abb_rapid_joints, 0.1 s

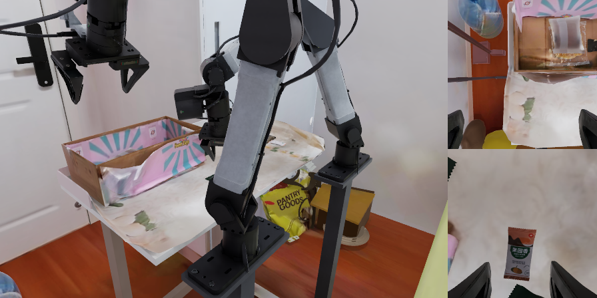R joints 51 114 81 -63 14 113, 245 7 41, 12 -24 -96, -87 -48 1, 51. L joints 20 77 90 -79 9 19, 274 306 271, 43 0 -90, 0 -100 0, 98. Camera -276 573 401, 62 -68 -40, -74 -67 -1
T_ROB_R: MoveAbsJ [50.8,113.9,80.9,-63.4,14.0,112.6], vmax, fine, tool0;
T_ROB_R: g_MoveTo 50.8;
T_ROB_L: MoveAbsJ [20.2,77.0,90.3,-79.2,8.8,18.6], vmax, fine, tool0;
T_ROB_L: g_MoveTo 97.8;

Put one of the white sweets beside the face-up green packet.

T_ROB_R: MoveAbsJ [51.4,114.6,80.4,-62.3,14.0,111.6], vmax, fine, tool0;
T_ROB_R: g_MoveTo 49.9;
T_ROB_L: g_MoveTo 98.2;
